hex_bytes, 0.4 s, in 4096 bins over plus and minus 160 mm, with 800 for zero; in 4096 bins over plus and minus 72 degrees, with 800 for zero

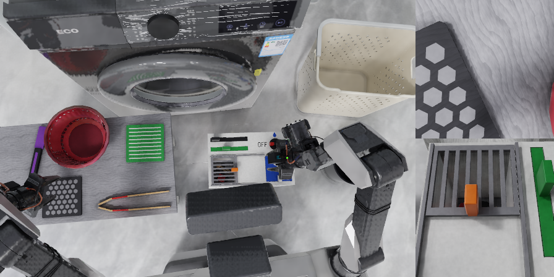R 201 1015 101, -42 91 0, -3 -1 100, 35. L -438 920 16, 29 91 31, 34 -40 85, 53. Camera 1400, 0 99 17, 100 0 0

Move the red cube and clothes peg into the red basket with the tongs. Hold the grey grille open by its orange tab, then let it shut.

80080080080080080099659D7FC87378B715CA467A
